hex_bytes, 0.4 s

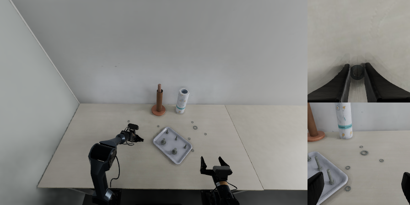R 336 777 241, 1 24 97, 100 3 -1, 100. L -145 939 450, 11 92 37, 96 -1 -27, 18. Camera 952, 0 75 66, 100 0 0

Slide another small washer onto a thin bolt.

800800800800800800000A9796370A7B57F68B0D90
